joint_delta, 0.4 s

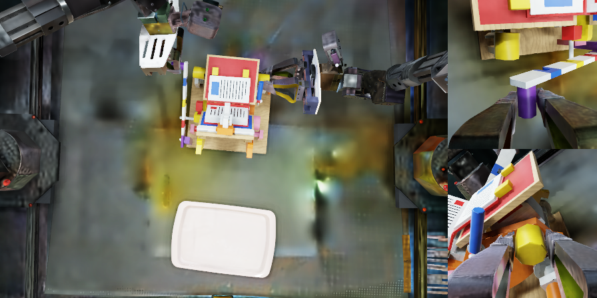R joints -44 28 54 -39 -86 37, 171 -77 86, 7 100 0, 83 -5 -55, 23. L joints 39 15 3 -26 74 48, 187 95 134, -35 -25 -90, -94 10 33, 14. Camera -6 -4 846, 4 1 -100, 1 -100 -1

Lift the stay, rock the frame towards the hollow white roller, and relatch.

R513510506514493529477 L494490510511488489486
